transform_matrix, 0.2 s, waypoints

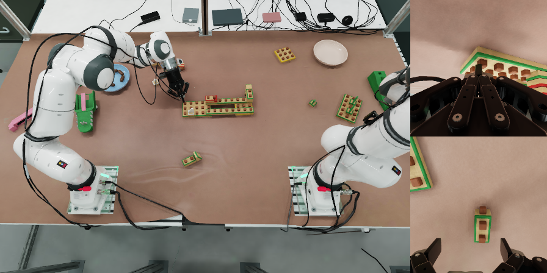R 204 -800 79, -22 17 -96, -64 -77 1, 88. L 433 117 40, -61 -31 -73, 46 -89 -1, 0. Camera -268 -27 1087, 42 2 -91, 0 -100 -2
right matrix: 0.735 -0.643 -0.217 0.204 -0.619 -0.766 0.174 -0.800 -0.278 0.006 -0.961 0.079; gripper: 0.088
left matrix: 0.644 0.459 -0.613 0.433 0.343 -0.888 -0.305 0.117 -0.684 -0.014 -0.729 0.040; gripper: 0.000

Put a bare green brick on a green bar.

right matrix: 0.731 -0.653 -0.197 0.183 -0.632 -0.757 0.167 -0.801 -0.258 0.002 -0.966 0.083
left matrix: 0.635 0.481 -0.604 0.432 0.365 -0.876 -0.314 0.116 -0.681 -0.021 -0.732 0.019
